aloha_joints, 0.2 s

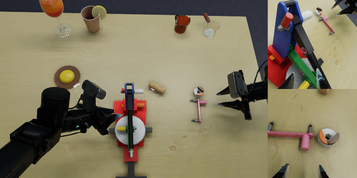R joints -18 141 118 -84 -49 -113, 443 -313 46, 5 78 -62, 100 -7 -1, 34. L joints -20 96 59 -4 41 -6, 367 47 121, 31 -80 -51, -65 -57 50, 28. Camera 158 -11 746, 42 0 -91, -1 -100 0
[-0.343, 1.683, 1.026, -0.062, 0.707, -0.097, 0.32, -0.312, 2.459, 2.068, -1.464, -0.862, -1.969, 0.39]

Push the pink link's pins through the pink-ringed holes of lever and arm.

[-0.359, 1.691, 0.992, -0.022, 0.743, -0.267, 0.34, -0.311, 2.464, 2.072, -1.468, -0.857, -1.972, 0.38]
